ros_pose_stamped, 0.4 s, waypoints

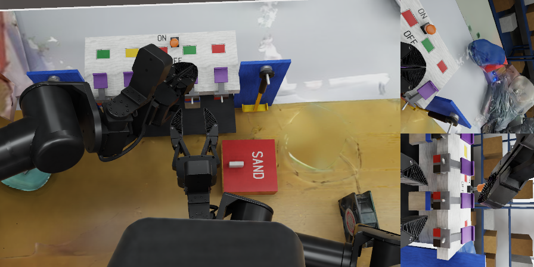R 398 4 186, 98 2 -21, 2 -100 -1, 45. L 457 7 282, 63 -52 -58, -63 -77 0, 0. Camera 96 1 1104, 27 -1 -96, -4 -100 0
right_pose: {position: {x: 0.3977, y: 0.0041, z: 0.1857}, orientation: {x: -0.778, y: -0.003, z: -0.629, w: 0.010}}
right_gripper: {position: 0.0447}
left_pose: {position: {x: 0.4565, y: 0.0073, z: 0.2818}, orientation: {x: 0.836, y: -0.299, z: 0.434, w: 0.155}}
left_gripper: {position: 0.0000}

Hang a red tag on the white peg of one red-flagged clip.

right_pose: {position: {x: 0.3923, y: 0.0032, z: 0.1942}, orientation: {x: -0.779, y: -0.003, z: -0.627, w: 0.008}}
right_gripper: {position: 0.0455}
left_gripper: {position: 0.0004}
